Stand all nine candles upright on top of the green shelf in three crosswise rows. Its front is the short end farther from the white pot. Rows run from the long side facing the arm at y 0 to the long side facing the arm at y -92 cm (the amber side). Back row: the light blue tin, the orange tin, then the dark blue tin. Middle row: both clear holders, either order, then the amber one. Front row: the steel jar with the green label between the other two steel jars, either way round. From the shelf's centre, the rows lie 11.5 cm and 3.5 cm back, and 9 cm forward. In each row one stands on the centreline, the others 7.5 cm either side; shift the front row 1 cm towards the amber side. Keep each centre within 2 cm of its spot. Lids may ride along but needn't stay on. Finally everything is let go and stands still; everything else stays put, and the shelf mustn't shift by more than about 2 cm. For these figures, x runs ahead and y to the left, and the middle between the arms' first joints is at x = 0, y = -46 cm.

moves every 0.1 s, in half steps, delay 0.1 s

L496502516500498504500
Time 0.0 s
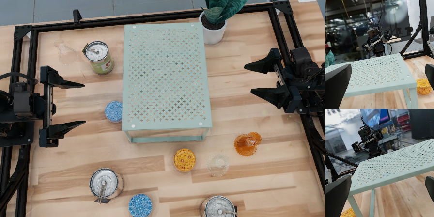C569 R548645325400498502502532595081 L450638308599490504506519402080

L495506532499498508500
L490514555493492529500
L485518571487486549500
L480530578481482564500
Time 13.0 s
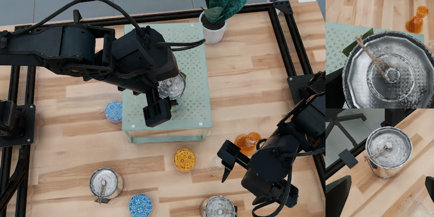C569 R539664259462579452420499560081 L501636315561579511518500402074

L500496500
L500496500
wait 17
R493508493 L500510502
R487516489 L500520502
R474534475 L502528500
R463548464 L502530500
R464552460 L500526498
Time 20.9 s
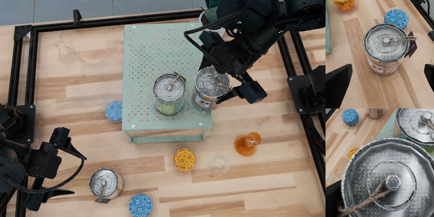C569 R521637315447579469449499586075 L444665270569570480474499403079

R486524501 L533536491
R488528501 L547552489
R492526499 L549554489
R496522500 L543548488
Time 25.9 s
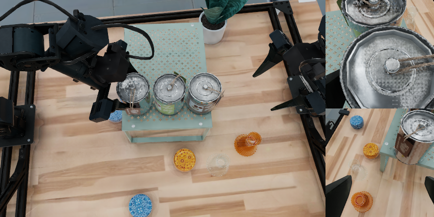C569 R550629309434571477467499594080 L481642314570570487483499402074

L500506500
hold
hold
hold
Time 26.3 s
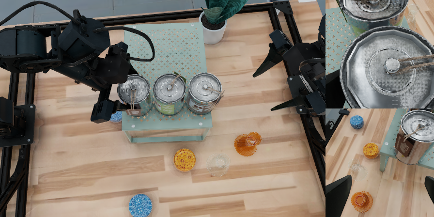C569 R550629309434571477467499594080 L481644314570570487483499402074

hold
L500502500500500502514
L500500500500500502507
L500500498500500500506
hold
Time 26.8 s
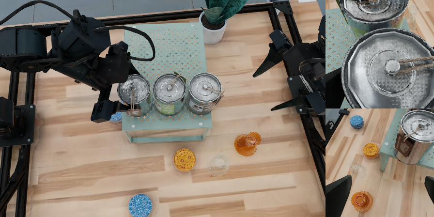C569 R550629309434571477467499594080 L481643314570570487483499402079

hold
hold
R491508487 L496492502
R482512474 L490488503
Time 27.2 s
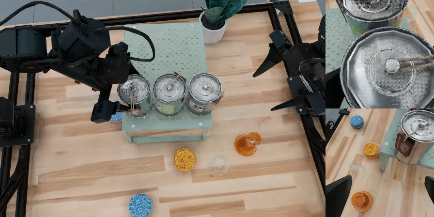C569 R549629308434571477466499594080 L481643314570570487483499402079

R461526446 L482478502
R445536422 L478470502
R429544402498496502500 L476464502
R422548396498494502500 L476464504
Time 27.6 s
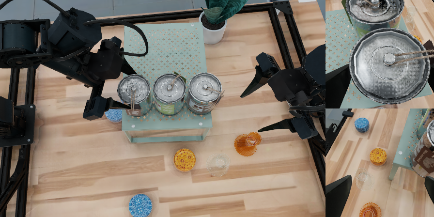C569 R539636294434571477466499594080 L477638315570570487483499401079

R414552393500490502500 L480474502
R410550397500488502500 L484482502
R400550412500480500500 L476488500500494500500
R395552421500472500500 L466490497500490500500
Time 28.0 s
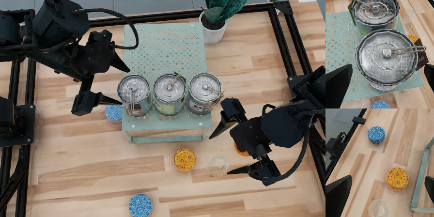C569 R524646276435571472459499591080 L473633315570570487483499401079

R387554444502462502500 L446490493500478500500
R380556458502454504500 L433488491500466502500
R384552474502448502500 L433486491500468500500
R395548481502448502500 L440488494500478500500
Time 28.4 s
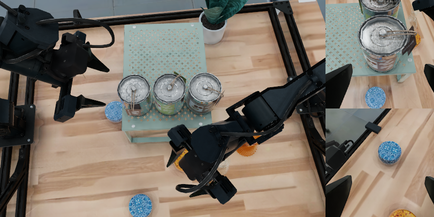C569 R501657265445571455436499577080 L462631314571570499500499400079

R427530491502466502500 L460494496500490500500
R454522495500484502500 L474498497
R478510498 L488500499
R492502499 L496500498
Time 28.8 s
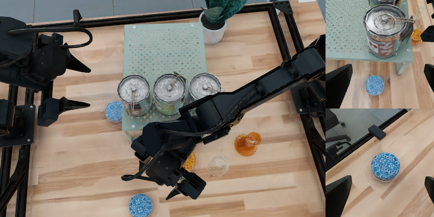C569 R488664263455570445422499562080 L455629313571570504507499400079

hold
hold
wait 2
R496512496
R493522489
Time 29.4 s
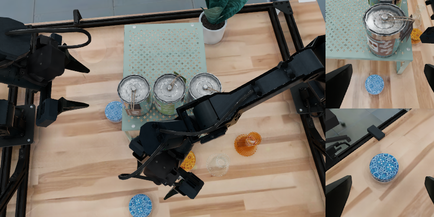C569 R487664263455570445422499562080 L455629313571570504507499400079

R482552476
R473576467
R468590459
R464592456
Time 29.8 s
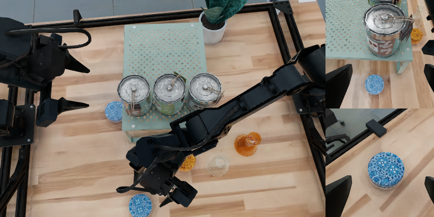C569 R483678256456570445421499562080 L455629313571570504507499400079

R469574465
R477554474
R486532482
R491520489
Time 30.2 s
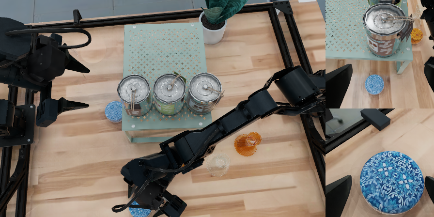C569 R478690251456571445421499562080 L455629312571570504507499400079

R496510498
R498504500
hold
hold
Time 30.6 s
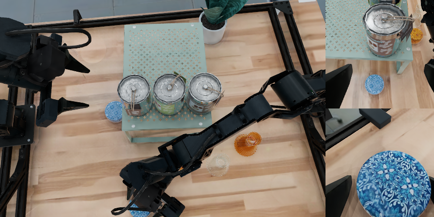C569 R478691250456571445421499562080 L455629312571570504507499400079

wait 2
R500500500500500500460
R500500498500500500460
R500500500500500500460
R500502500500500498460
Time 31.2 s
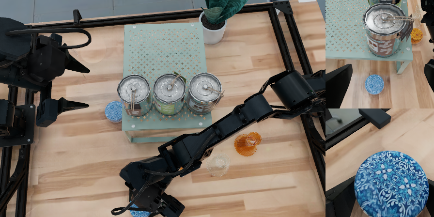C569 R478691250455570445421499562064 L455629312571570504507499400079

R500500500500500500460
R500500500500500500460
R502486500
R500466500
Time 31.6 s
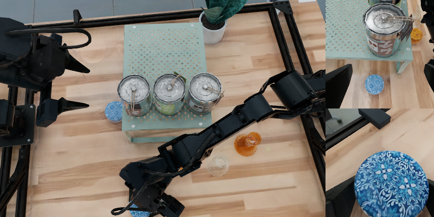C569 R478691250456571445421499562064 L455629312571570504507499400079

R505430509500504500490
R506398517500508502490
R515376532500520502490
R520370546498530500490
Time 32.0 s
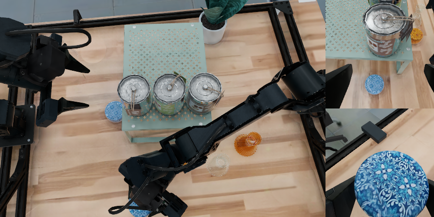C569 R480673253453571448425499566064 L455629312571570504507499400079

R526372561498542500490
R529378569498548500490
R532388578498556500490 L503504494
R534394584498562498490 L509506487
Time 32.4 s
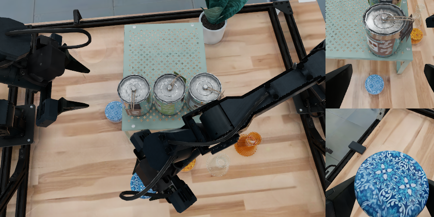C569 R485648266438571466450499587064 L455629312571570504507499400079

R537406592498566498490 L521514472500496500500
R536414600498568500490 L530522459500492500500
R538430606498570500490 L542530442498484500500
R539440610498570500490 L551536435498476502500
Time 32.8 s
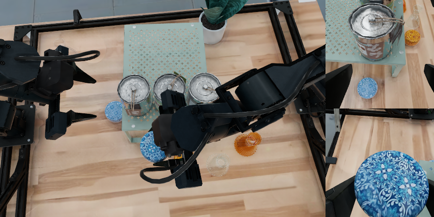C569 R491631286430571497495499600064 L461633304571570508512499401079

R539456616498572500490 L557536433498468500500
R540466621498572500490 L559536438500464500500
R540480627498570500490 L562534440498460500500
R541490629498568500490 L562534446498456500500
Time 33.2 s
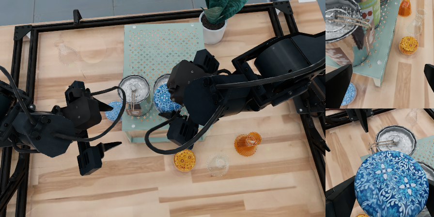C569 R499624310437571531544499590064 L472641291567570524535499406079

R539506629500566500490 L563538450500454500500
R539516631500564500490 L563540454498454500500
R537530632500560500490 L564544458498458500500
R535538632498556500490 L566548462500460500500
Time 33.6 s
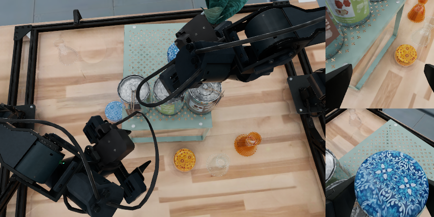C569 R507627336457571556579499562064 L485649281556570543562498422079

R533552628500548500490 L564550462500464500500
R532560624500540500490 L562552464498468500500
R525568607500528500490 L555548471500478500500
R521568593500518500490 L549544475500486500500
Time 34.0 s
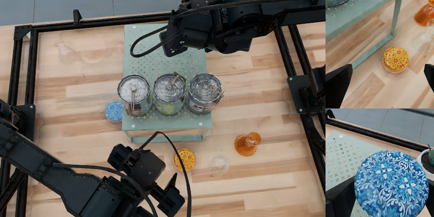C569 R512637358474571565592498539064 L496658275546570554577499436079

R511554553500506502490 L534530483
R505540527 L519518490
R499518506 L508506497
R500504502 L504504498
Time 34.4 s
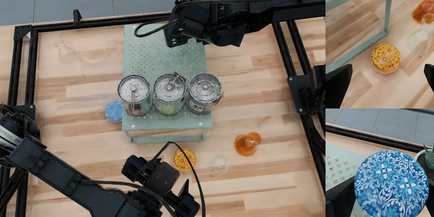C569 R515647369477571566594499534064 L502664272544570556579499439079

hold
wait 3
R500508500 L504510504
R500516500 L507524507
R500524498 L516552520
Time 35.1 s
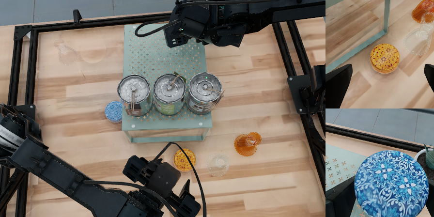C569 R515648369477571566594499534064 L502666273544570556579499439079

R500526498 L523576532
R500524500 L530594539
R500518500 L534594542
R500514500 L529574535
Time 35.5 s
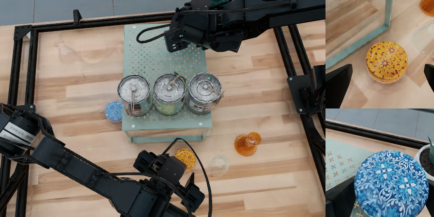C569 R515652368476571566594499534064 L507681279544570556579499439079

R500510500 L521556526
R500506500 L513534515
R500506500 L507522511500502500500
R500504500 L504510504
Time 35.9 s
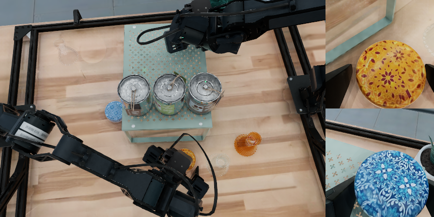C569 R515653368476570567594500534064 L511691284544570556579499439079

R500504500 L502504500
R500504500
R500504500
hold
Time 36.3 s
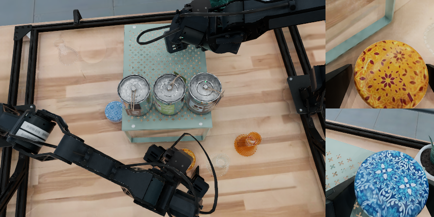C569 R515653368476570567594499534064 L511692284544570556579499438079

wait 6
R500502500502500500514 L500502500500500500460
R502504500502500500513 L498502502500500500460
R500502498500500500511 L498500500500500500460
R500494500 L498500500500500500460
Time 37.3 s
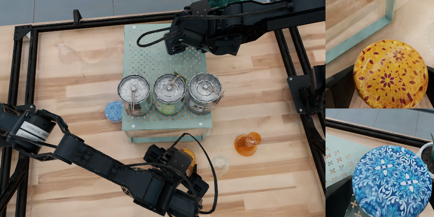C569 R515654368476571567594499535075 L511692284544570555579499438064

R500494502 L502498500500500498460
L500502500500500500460
hold
R503492494 L500484500
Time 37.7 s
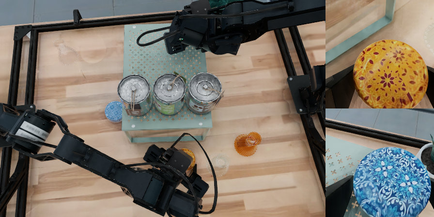C569 R515654368476571567594499534075 L511692284544570555579499438064

R505484488 L500468500
R508468479 L496430500
R511454469 L494400499
R520442458500496500500 L484374498500502498490
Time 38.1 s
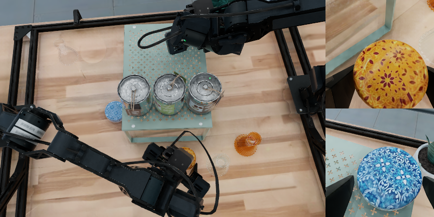C569 R516648364476571567594499534075 L510680284544571555579499438064

R525438450498490500500 L474366499
R540444442498476498500 L468362501500504498490
R551454437498464498500 L463362506
R557474433498454498500 L460368520500504500490
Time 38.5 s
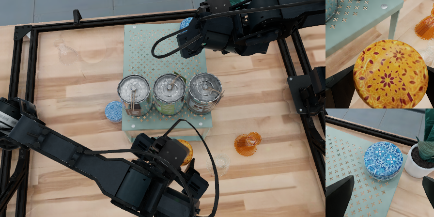C569 R522638355469571563590499544075 L506656283546570554578498437064

R559486432496448498500 L457374530502506500490
R555504429496442496500 L457388552502508500490
R552512427498440496500 L459402566500506500490
R544524426498438496500 L465426591500506500490
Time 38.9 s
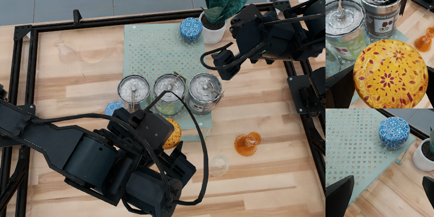C569 R534636341450573546567499574075 L498632291548570553575499434064

R540530426498438496500 L472444604502506500490
R534536423498438496500 L480470621502508500490
R528538418498438496500 L487486627502508500490
R522542416498440496500 L495508634502506500490
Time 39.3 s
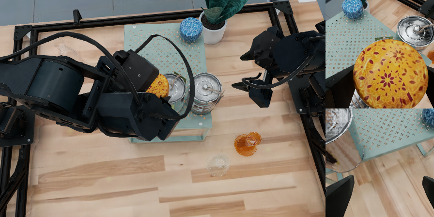C569 R542643324437576517525499597075 L492622316550570550571499430064

R521546414500440496500 L501518635500506498490
R515552407501444494500 L505534633500506500490
R512552403500446496500 L509542632502506500490
R508554400500456496500 L513554628502506500490
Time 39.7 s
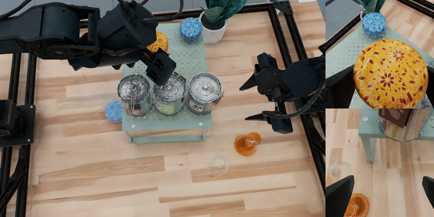C569 R546653305438578491485500599075 L493629343552571548569499427064

R506554398500464498500 L516560626
R507548412500478498500 L516566606502504500490
R505540428500488498500 L515566590
R503526452 L511552555
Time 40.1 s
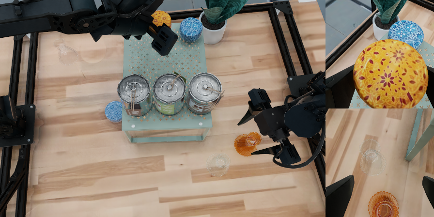C569 R547662288442579480467500595075 L496642364553570547567499425064

R501516470 L505538529
R499506488 L501518508
R498502496 L502504504
hold
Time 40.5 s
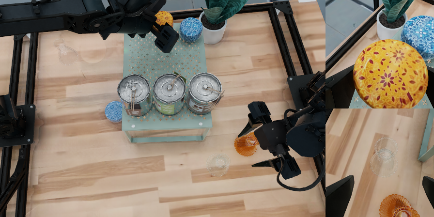C569 R548664284442579480467499594075 L497647368553571547567499425064

hold
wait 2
R490510495500498500492 L502508500
R481520492500498500492 L504518498
R461542486500500500495 L506526497
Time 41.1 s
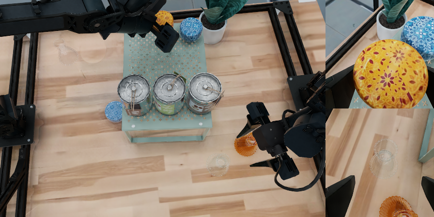C569 R546666283442579480466499594068 L497648368554570547567499425064

R443558482 L506528499
R443556482 L504526498
R453544483 L500520500
R469528487 L500512500
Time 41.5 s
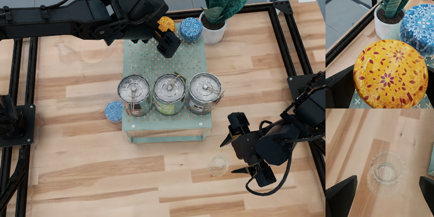C569 R535677280442579480467500594068 L498653368554570547566499425064

R480518494 L500508500
R492510497
R498504500
hold
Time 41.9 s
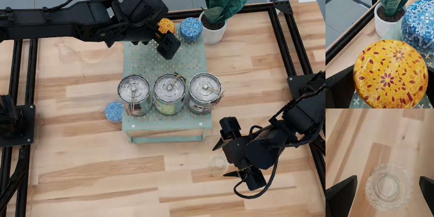C569 R533679279443579480467500594068 L498654368554570547566499425064

hold
R500500500500500500460 L500500500500500500514
R500500500500500500460 L500500500500500500512
R500500500500500500460 L500500500500500500511
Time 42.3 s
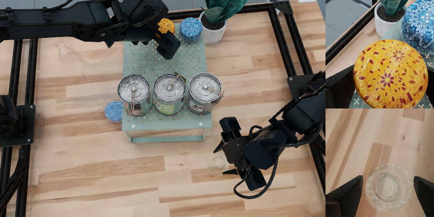C569 R533679279443579480467500594036 L498654368554570547566499425073

R500500500500500500465
R500500500500500500466
R500500500500498500466
R500500500500500500466
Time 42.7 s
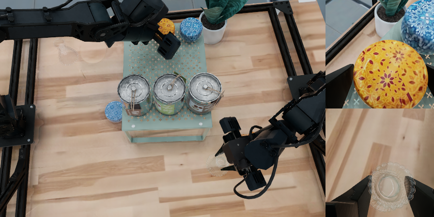C569 R533679279443579480466499594035 L498654368554570547566499425074

R502486500 L494492495
R502468502 L491484491
R510434517 L483468486
R523406530 L478460480
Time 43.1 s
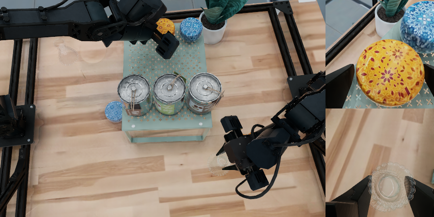C569 R534673280443580480467500594035 L496651366554570547566499425074

R533388550500504502490 L480466484
R538380560 L483480490
R537378570500506500490 L467492489500508500500
R535380574500508500490 L451496485500518500500
